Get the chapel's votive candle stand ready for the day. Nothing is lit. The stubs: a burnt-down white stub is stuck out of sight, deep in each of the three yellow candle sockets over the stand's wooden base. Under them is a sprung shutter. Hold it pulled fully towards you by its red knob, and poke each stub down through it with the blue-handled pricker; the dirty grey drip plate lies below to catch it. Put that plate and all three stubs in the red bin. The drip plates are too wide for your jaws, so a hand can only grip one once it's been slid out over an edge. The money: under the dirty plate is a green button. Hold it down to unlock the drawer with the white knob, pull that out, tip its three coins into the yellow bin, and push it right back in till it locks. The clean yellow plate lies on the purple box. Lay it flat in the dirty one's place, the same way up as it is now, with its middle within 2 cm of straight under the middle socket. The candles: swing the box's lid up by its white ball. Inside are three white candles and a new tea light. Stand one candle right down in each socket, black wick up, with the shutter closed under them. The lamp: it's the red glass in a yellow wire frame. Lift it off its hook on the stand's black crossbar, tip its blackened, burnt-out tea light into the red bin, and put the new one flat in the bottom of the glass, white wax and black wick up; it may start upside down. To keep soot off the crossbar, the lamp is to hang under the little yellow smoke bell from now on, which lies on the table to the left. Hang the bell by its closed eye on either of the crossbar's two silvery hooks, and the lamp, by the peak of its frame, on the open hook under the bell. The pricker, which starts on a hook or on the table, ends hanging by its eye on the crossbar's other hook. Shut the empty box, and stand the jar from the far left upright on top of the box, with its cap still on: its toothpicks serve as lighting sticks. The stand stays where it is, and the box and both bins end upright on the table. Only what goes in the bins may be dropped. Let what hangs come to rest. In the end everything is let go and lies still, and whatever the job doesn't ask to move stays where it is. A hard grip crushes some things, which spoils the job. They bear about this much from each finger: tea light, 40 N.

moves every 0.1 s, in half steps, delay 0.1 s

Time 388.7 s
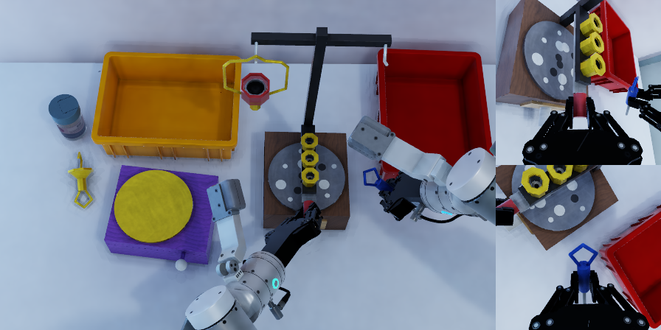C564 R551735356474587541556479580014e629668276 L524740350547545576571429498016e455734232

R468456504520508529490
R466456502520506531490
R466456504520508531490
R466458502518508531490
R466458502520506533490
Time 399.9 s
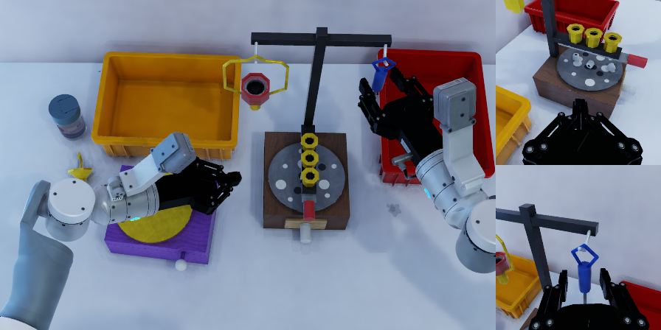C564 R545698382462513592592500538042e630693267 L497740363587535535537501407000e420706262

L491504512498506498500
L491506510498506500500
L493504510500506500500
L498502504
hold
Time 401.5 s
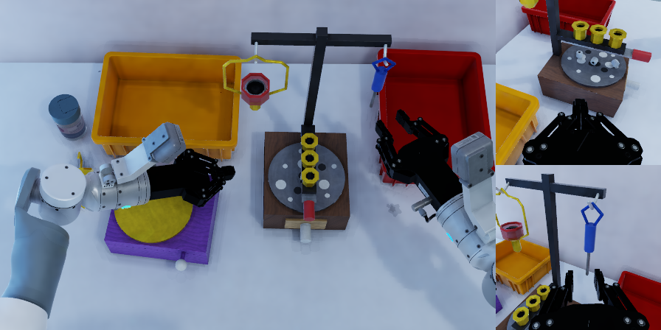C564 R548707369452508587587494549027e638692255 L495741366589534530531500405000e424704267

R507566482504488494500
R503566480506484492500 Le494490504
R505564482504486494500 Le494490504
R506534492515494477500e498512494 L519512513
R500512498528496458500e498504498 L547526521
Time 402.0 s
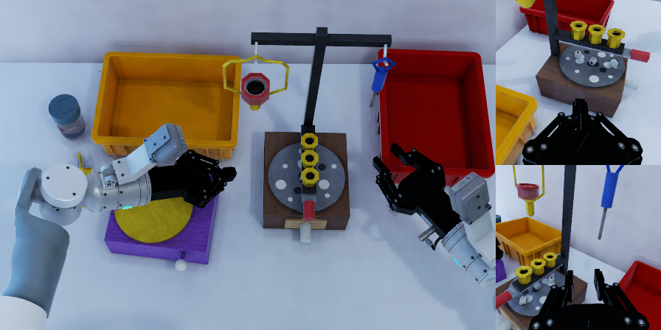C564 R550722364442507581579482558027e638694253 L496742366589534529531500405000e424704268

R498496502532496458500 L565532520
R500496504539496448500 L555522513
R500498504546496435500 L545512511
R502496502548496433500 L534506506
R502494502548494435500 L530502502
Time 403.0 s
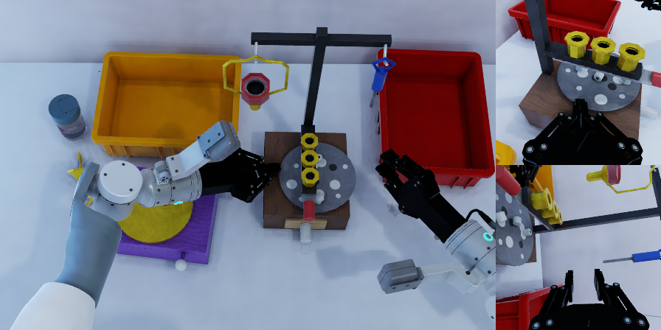C564 R550726363439505579506401511027e639690255 L513747370589534530532500405000e434707274

R503558484506488496500e488530499 L518502497
R501554484508488498500 L520502497
R503552486506490498500 L520502497
R500534492502494498500 L514502497
R498526494502494498500 L506502496
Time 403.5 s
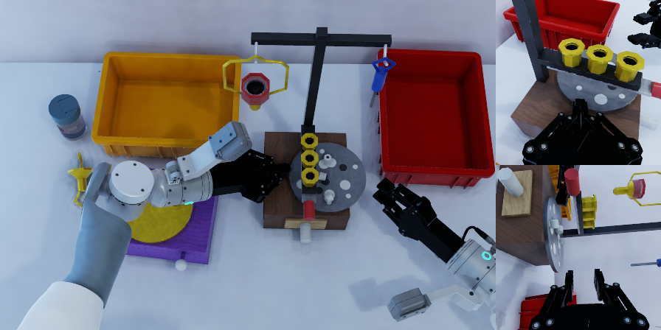C564 R550740359431502572502400505027e636696256 L517747370589534530532500405000e435708274

R496524492506492498500 L502502498
R498528492504494498500
R498522494502496500500
R498516496502496500500
R498514496
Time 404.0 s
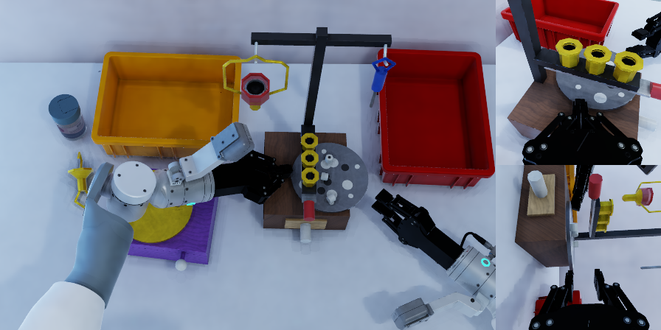C564 R551745357427501568501400502027e634698257 L518748369589534529531500405000e435708274

R498514496502496498500
R496514496
R498512498502496500500
R496506498
hold
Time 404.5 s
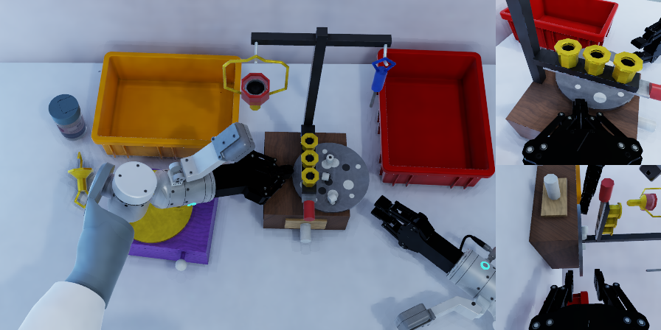C564 R551749356425501566500400501027e633699258 L518747369589534529531500405000e435708274

hold
hold
hold
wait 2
R489500511 L481484485500494500536
R479500523 L460470470502490502536
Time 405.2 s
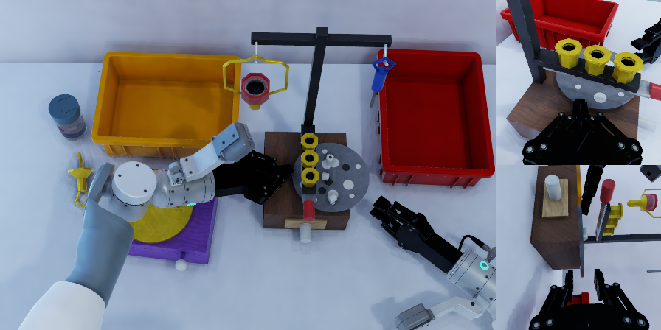C564 R550749356425500566500400500027e632700258 L518747369589534530532500405004e434708273

R481498523 L460478468502492502527
R481494523 L476492457502484504508
R478496527 L487496441504474506500
R481494521 L490500425504472506500
R489494515 L490502423502470506500
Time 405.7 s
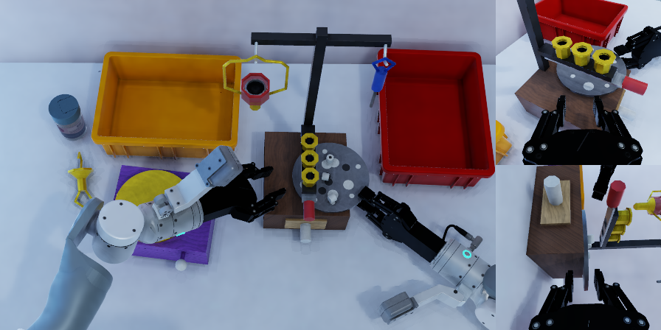C564 R544750361424501565500400501027e628702262 L510742360581536547549505413035e420708258

R497496510502502500473 L492502423502470506500
R500494508502502500473 L492502423502472506500
R502496504500502500485 L492502423502472504500
L492500423502470504500
L501504450479472481500
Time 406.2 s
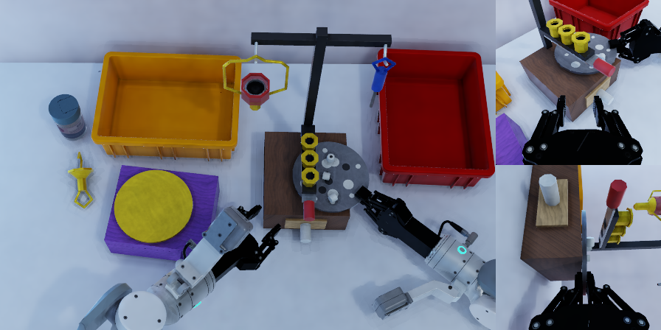C564 R543749362425500566500400500005e627702263 L507741344561537570572511432035e412709239

L505504476461474454500
R510486499 L500500498457470445500
R516474493 L502500498457470443500
R535464488 L502500498457470445500
R549460485 L500500500457470445500
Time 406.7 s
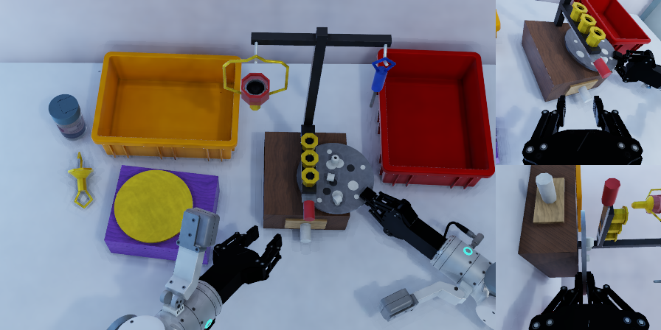C564 R546747361425501566499400501005e630700261 L507741339558538572580458458035e417715229

R562464498500508500496 L518516501480470469500e564550466
R568466510500516502496 L536536502500468496500e578554470
R540478508502510502496 L539528492500484498500
R531486526500518500496 L539528492500486498500
R537484548498530498496 L534536504506474502500
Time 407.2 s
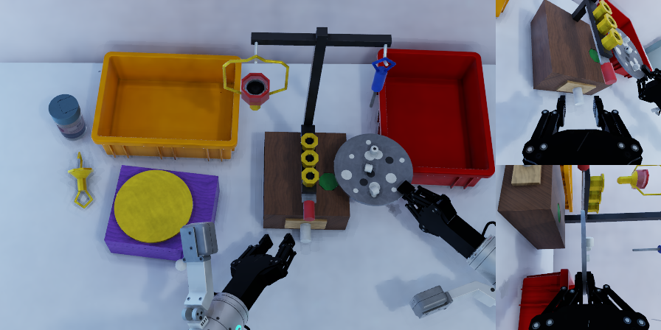C564 R559741362431502573499400502005e636695255 L511746340546537581579441483035e431725223

R526484534500522500496 L538530494500484500500
R524482533500522500496 L539530492500484500500
R535484548498532500496 L538536502506472502500
R524482533500520502496 L540532494500484498500
R520484533500520502496 L522514493
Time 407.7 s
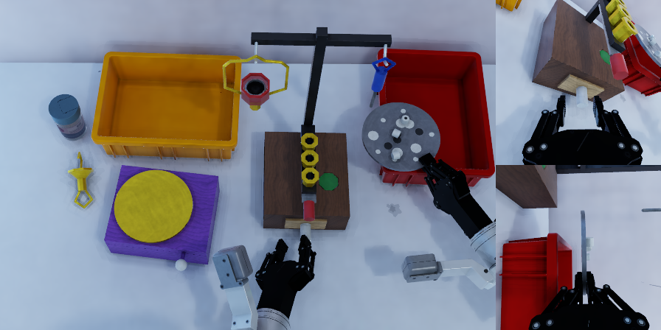C564 R569738373452504587498400504005e637695255 L519753341527534590582443497035e445732222

R535484548498532500496
R520482533500520500496
R518482533500520500496e488516505
R533482550498532500496e479522513
R520482535500522502496
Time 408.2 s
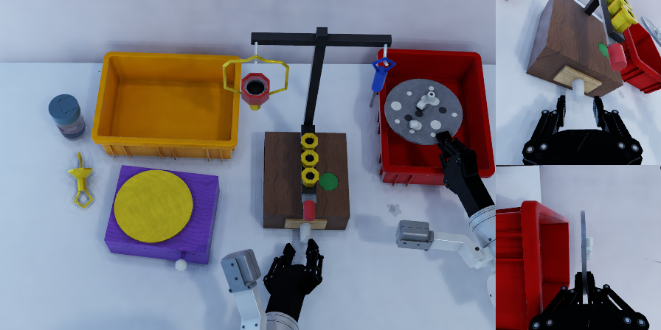C564 R577736383474507596498400507005e634697257 L521754340527535590582442497035e447732221

R512496529492516500496
R524506537480522497496
R512506535474516499496
R501510524470510498496
R499514518470508498496
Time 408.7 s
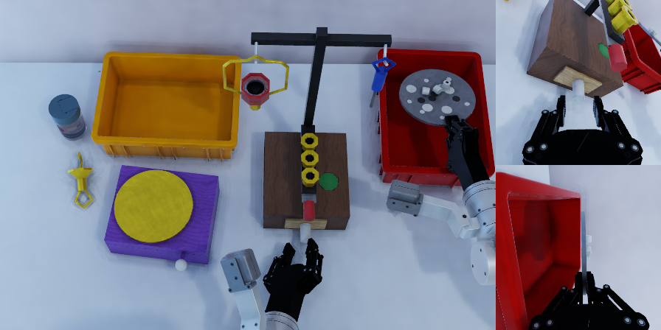C564 R582740390491525596498403525005e631697262 L521754340527535590582442497035e447732221

R495512516474504499496
R497508516480504499496
R499500512490502499496
R498500508492502500496
R498508506488502499496
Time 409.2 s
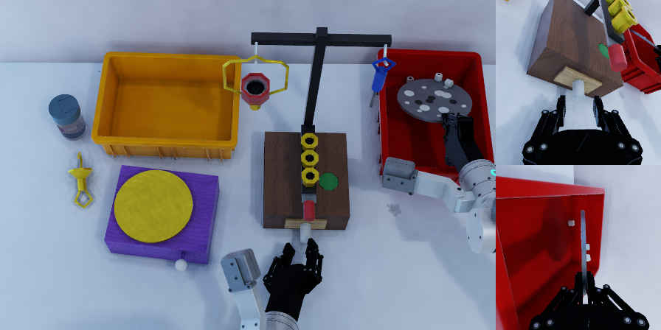C564 R582744393495544590498410544005e629694268 L521754340527535590582442497035e447732221

R497508510486502499496
R499506512486504499496
R497504510488504499496
R496500506494502500530
R498496504500500500530
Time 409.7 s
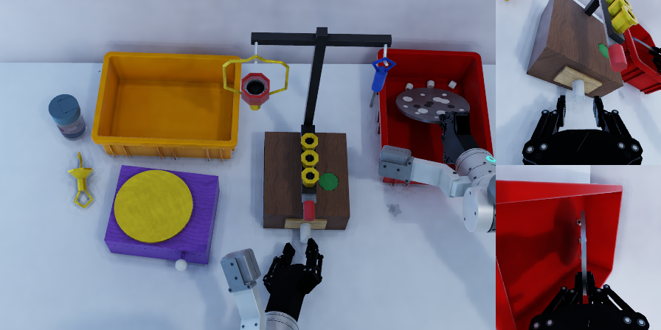C564 R582747394498555584499416554008e626692272 L521754340527535590582442497035e447732221

R500498502500500500523
R500498502500500500506
hold
hold
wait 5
R491484475498500506467
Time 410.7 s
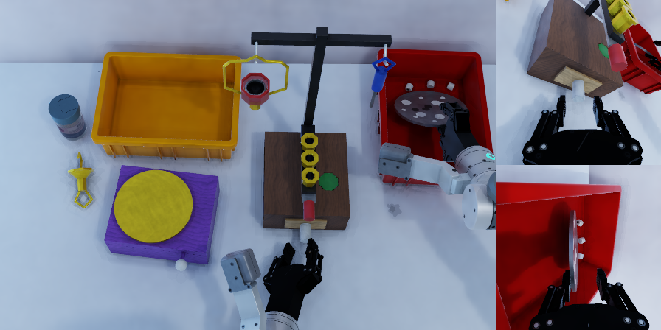C564 R582746395498555584499416555034e626692272 L521754340527535590582442497035e447732221

R485468453495500510467
R488466457497500510479
R474474470493500520500
R457482476488500529500
R449482479488502533500
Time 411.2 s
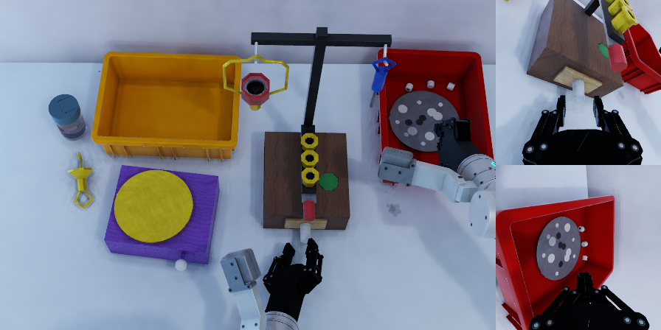C564 R576740386491558581510420559000e630690268 L521754340527535590582442497035e447732221

R449492477484502533500
R445502477482502533500
R443506479482502533500
R443510477482504531500
R447510477482504531500
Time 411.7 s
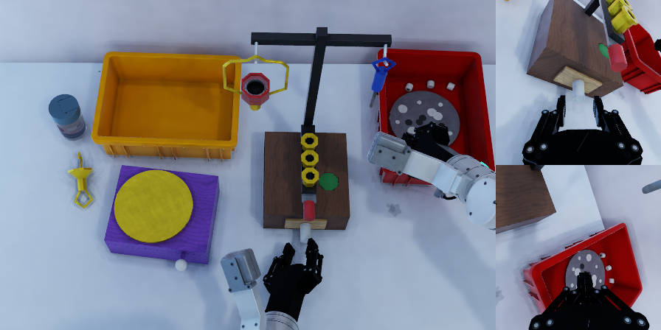C564 R562739381473564572534436570000e628694268 L521754340527535590582442497035e447732221

R445512477480502531500
R447512479478504531500
R445512479476504529500
R445512477476504529500
R445510477476506527500e472532504
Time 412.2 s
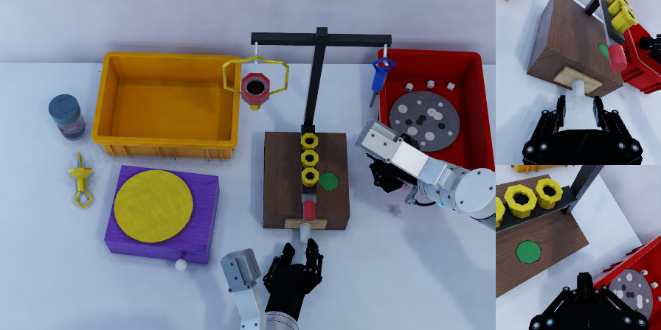C564 R547742375457567560550463578000e624699269 L521754340527535590582442497035e447732222

R447512477474504527500
R445512477474504527500 L504504508
R459512482479504521500 L505508516
R467508486485502517500 L505504518
R480514491489502511500 L505502518
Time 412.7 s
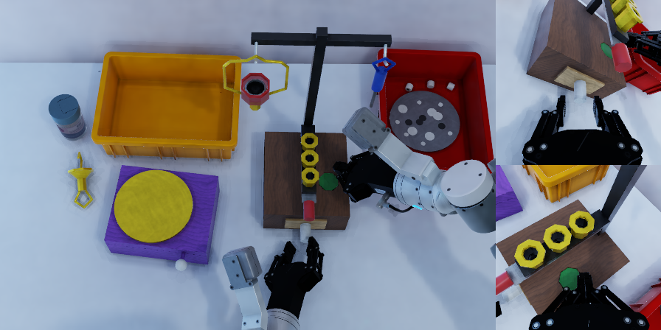C564 R534744369443567548558491581000e617705270 L521756342527535590582443498035e448733223

R486520493492502508500 L507502518
R488522493494502506500 L505502516
R492514496496502504500 L503502512
R498514498 L503502512
R500514500 L503502512502498500500
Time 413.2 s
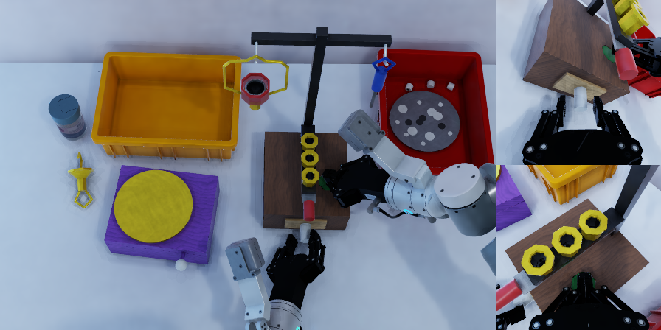C564 R531748368440567545559499581000e615708270 L522757345527535590582443498035e450733225

R502516500 L505500514
R502518500 L505502514
R502516498 L505500510
R502512496 L504498504500502500465
R502510496 L502496502500502500465
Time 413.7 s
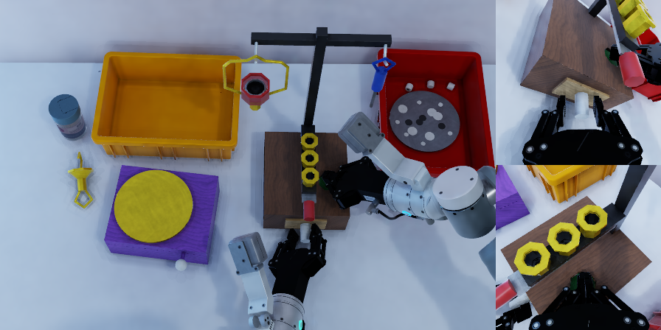C564 R531750368440566545560499580000e614709270 L523758348526535590582443499029e452734227

R502508498 L500496502502500500478
R502508498 L498496502502500500484
R502508498 L500496502502500500484
R502506498 L500498502502500500484
R502506498
R500504498
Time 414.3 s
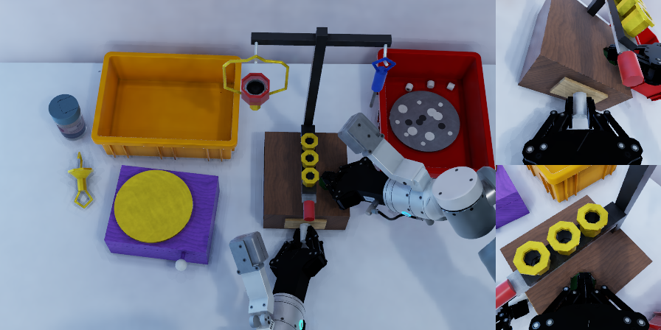C564 R531750368440566545560499580000e614709270 L523758348527535590582443498016e452734227

R500504498
R500504498
R500504498
R500504498
R500504498
R500504498
R500504498
R500504498
R500504498
R500504498
R500504498
R500504498 L502502498
R500504498 L506506496
R500504498 L505506488
R500504498 L505506482
R500504498 L504506472
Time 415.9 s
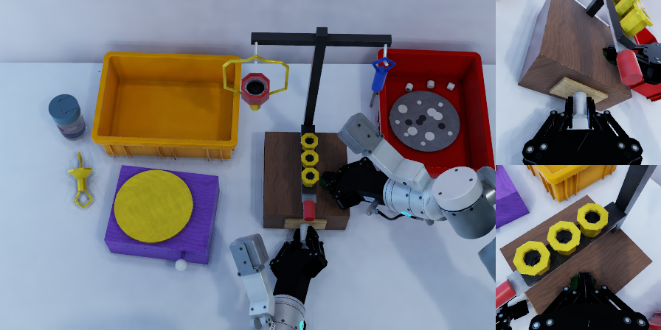C564 R531750368440566545559499580000e614709270 L523758347526534590582443497016e452734227

R500504498 L502504466
R500504498 L502506460
R500504498 L503506456
R500504498 L503506454
R500504498 L503506456
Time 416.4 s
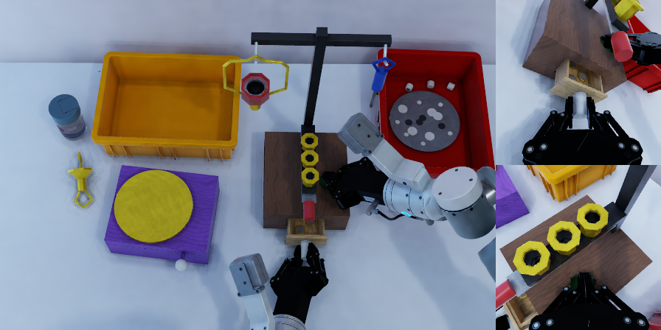C564 R531750368440566545559499580000e614709270 L523758340526533591582443497016e450733221

R500504498 L502506468
R500504498 L502506472
R500504498 L501504474
R500504498 L501506474
R500504498 L501506478
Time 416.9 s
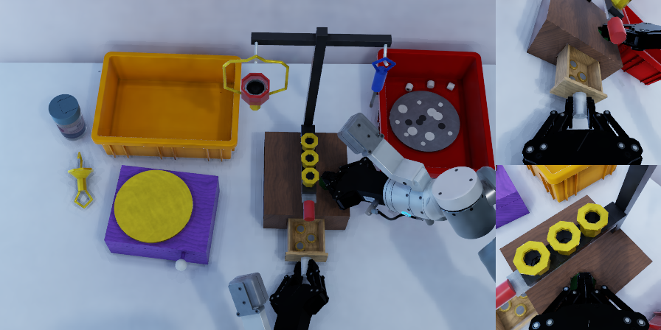C564 R531750368440566545559499580000e614709270 L523758333526533591582443497016e448732217

R500504498 L501504480
R500504498 L501504480
R500504498 L501504480
R500504498 L503506482
R500504498 L503506488
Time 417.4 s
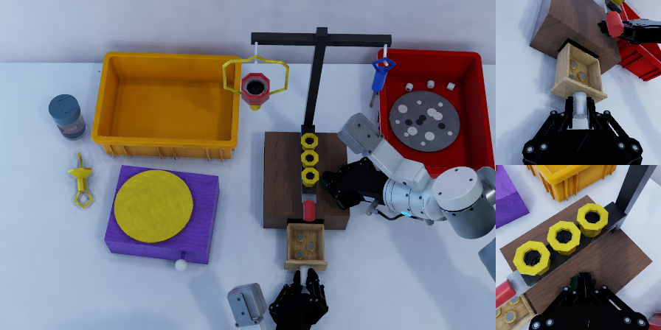C564 R531750368440566545559499580000e614709270 L523758330526533591582443497016e446731214

R500504498 L502506492
R500504498 L502504494
R500504498 L502504494
R500504498 L502504496
R500504498
R500504498
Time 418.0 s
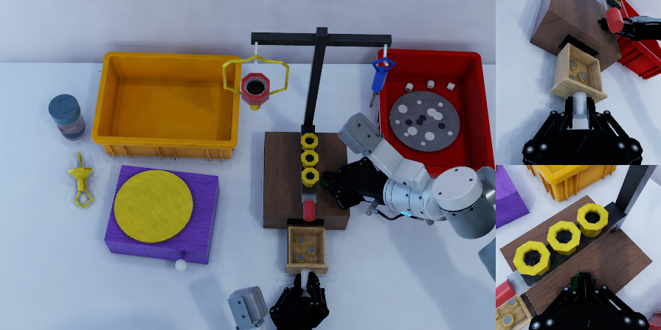C564 R531750368440566545559499580000e614709270 L523758329526534590582443498016e445731214

R500504498
R500504498
R500504498
R500504498
R500504498
R500504498
R500504498 L474484499500502500490
R500504498 L448470497500506500490
R500504498 L432460502504506500490
R500504498 L456474501
R500504498 L445468509502504502490
R500504498 L423452514502508500490
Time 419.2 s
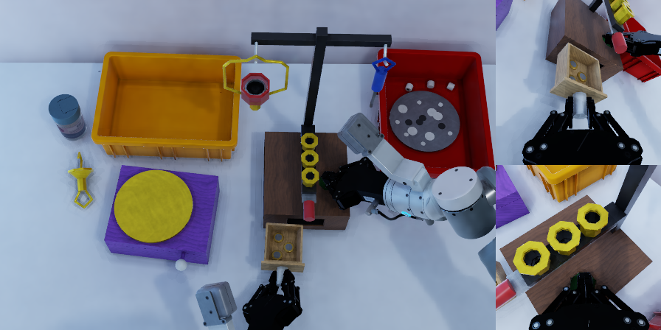C564 R531750368440566545559499580000e614709270 L513752328531534589581442494016e434726212

R500504498 L402436532506506502490
R500504498 L408440541504508502490
R500504498 L425450548504506502490
R500504498 L439460551504502504490
R500504498 L447464551
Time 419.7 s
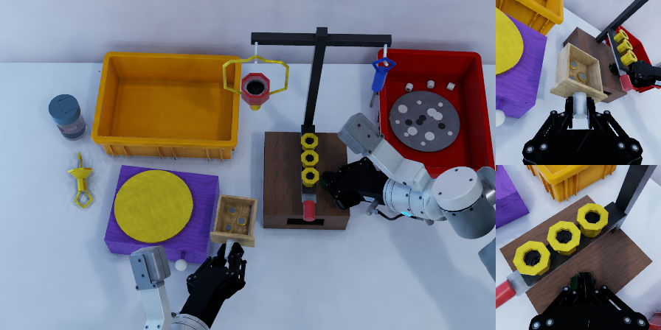C564 R531750368440566545559499580000e614709270 L493741336536534587580442489016e419716215

R500504498 L464476536
R500504498 L470484542506500502490
R500504498 L469488556
R500504498 L458484570
R500504498 L473484545
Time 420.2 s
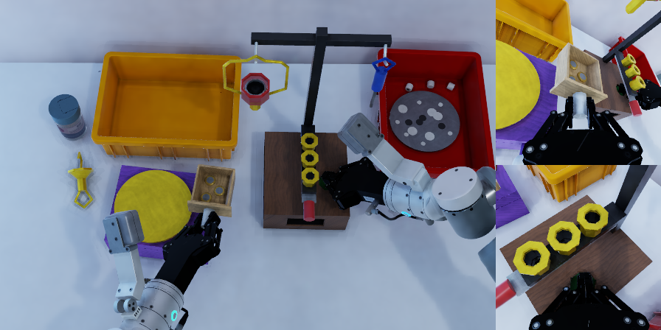C564 R531750368440566545559499580000e614709270 L485737347537533587581443487016e417715221

R500504498 L475484547506500500490
R500504498 L471486558
R500504498 L462484570
R500504498 L475484547
R500504498 L477484547506498498490
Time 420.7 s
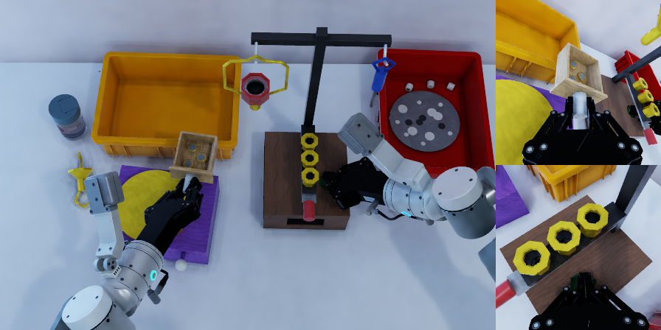C564 R531750368440566545559499580000e614709270 L478735360537532587581443486016e417716229

R500504498 L473486559
R500504498 L464486568504500500490
R500504498 L477486545
R500504498 L477486545
R500504498 L475488557504500500490
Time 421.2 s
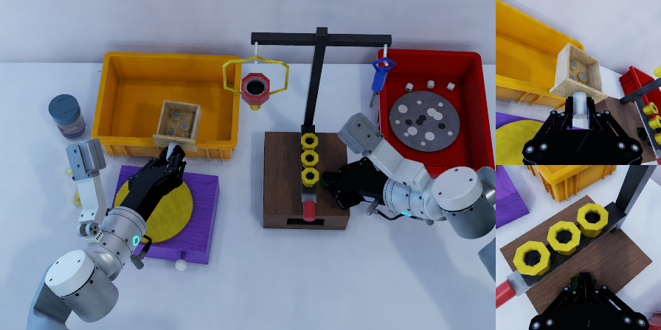C564 R531750368440566545559499580000e614709270 L472733372537530588581443485016e419716238

R500504498 L466482570
R500504498 L480488543
R500504498 L479486545
R500504498 L475488557504500500490
R500504498 L466482564
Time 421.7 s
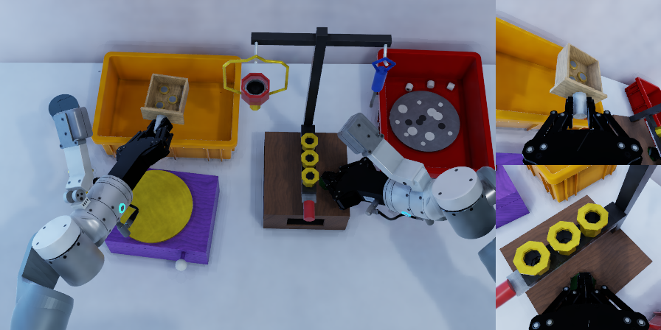C564 R531750368440566545559499580000e614709270 L466732385537528588581444484016e421715247

R500504498 L479486545
R500504498 L484488537
R500504498 L486490535504500500490
R500504498 L482488533
R500504498 L486490527
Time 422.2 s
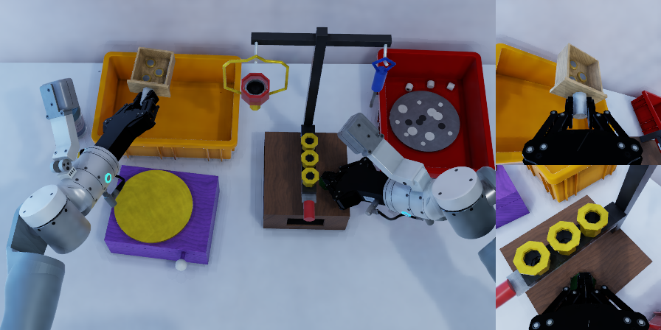C564 R531750368440566545559499580000e614709270 L460730395537526589581444483016e423713256

R500504498 L491492524
R500504498 L493492520
R500504498 L493492516
R500504498 L493494516
R500504498 L493496516
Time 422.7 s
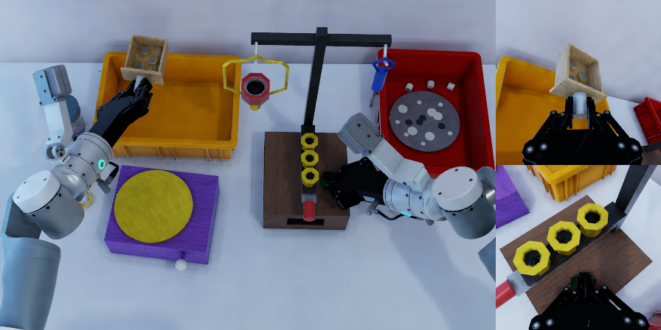C564 R531750368440566545559499580000e614709270 L458729400537526589581444483016e424711260

R500504498 L495494516
R500504498 L497494510520514541490
R500504498 L500494504535526580490
R500504498 L494496502539526592490
R500504498 L494494502541526594490
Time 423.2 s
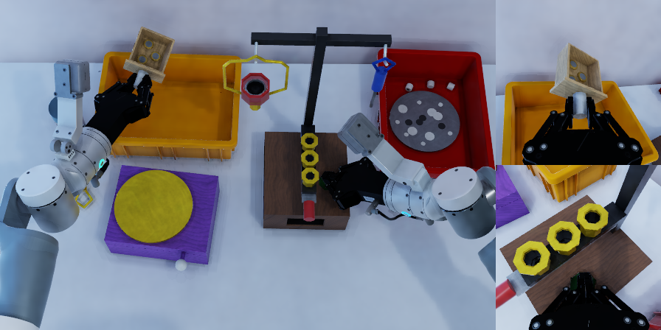C564 R531750368440566545559499580000e614709270 L458729402538525589592483466016e422707262

R500504498 L498496500539528594490
R500504498 L498494500539528594490
R500504498 L496492502539526592490
R500504498 L496494504541526592490e488474507
R500504498 L496494504541528592490
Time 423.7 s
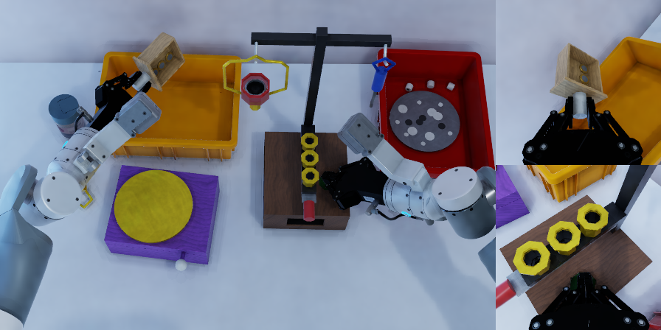C564 R531750368440566545559499580000e614709270 L458729402538526589555571456016e416698264

R500504498 L496494502539526592490
R500504498 L494492504539524592490
R500504498 L500490502539526592490
R500504498 L502492502539528592490
R500504498 L498490502541528592490
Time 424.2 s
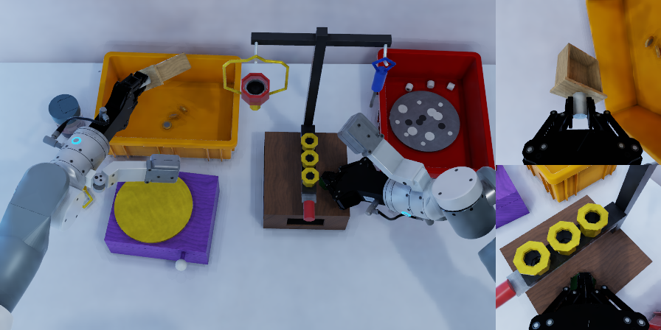C564 R531750368440566545559499580000e614709270 L457729402537526589467593486016e413691266

R500504498 L496490504523516551490
R500504498 L496492504505502510490
R500504498 L496494504
R500504498
R500504498
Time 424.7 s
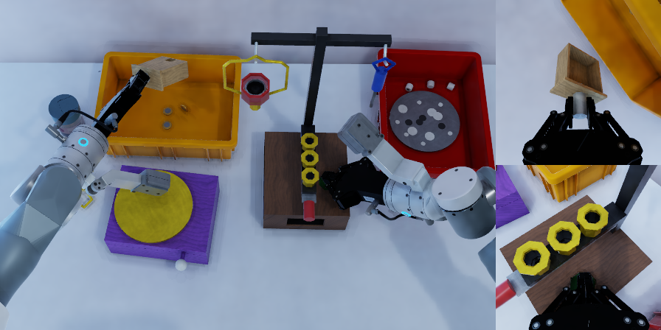C564 R531750368440566545559499580000e614709270 L457728402537526589439579503016e412689267

R500504498
R500504498
R500504498
R500504498
R500504498
R500504498
R500504498
R500504498
R500504498 L500500500484490465490
R500504498 L500500500470480428490
R500504498 L502502498467478420490
R500504498 L502508498465478420490
R500504498 L502504498465476418490
R500504498 L502504498467476418490
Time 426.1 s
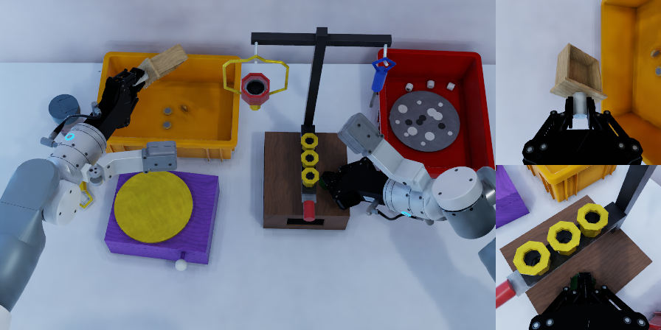C564 R531750368440566545559499580000e614709270 L456727402537526589502596472016e414693266

R500504498 L506506496467478420490
R500504498 L506506496465478420490
R500504498 L506502496467478418490
R500504498 L508502498467478418490
R500504498 L508506496467478418490
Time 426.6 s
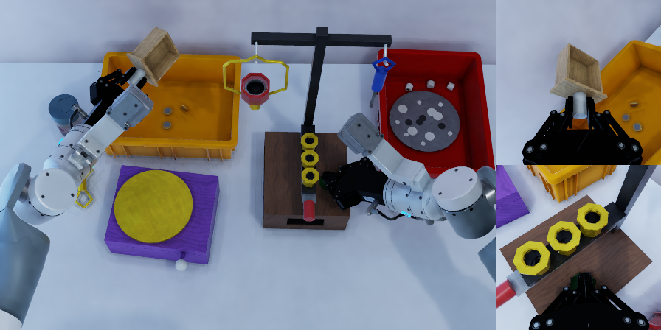C564 R531750368440566545559499580000e614709270 L456728402537526590572553455016e417700264

R500504498 L506502496467478418490
R500504498 L506502496467478418490
R500504498 L506500498467478418490e538544494
R500504498 L520504471479486449490e522542471
R500504498 L533508446491494477490
